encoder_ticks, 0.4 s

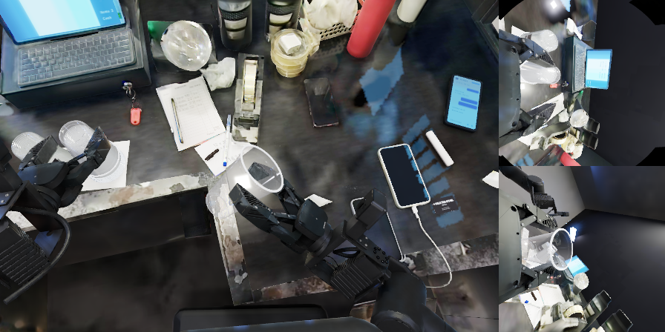R joints 15 -42 31 -134 -64 -5 11, 347 23 220, 57 79 22, 70 -32 -64, 78. L joints 39 55 33 -148 91 27 46, 429 324 200, 90 2 -44, 11 -98 17, 90. Camera 154 10 747, 37 0 -93, 1 -100 0
2218,1572,2405,527,1322,1990,2175,78,2486,2678,2420,359,3082,2350,2574,90

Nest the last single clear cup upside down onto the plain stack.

2107,1842,2430,685,1154,1985,2137,62,2398,2560,2241,390,3062,2192,2407,92
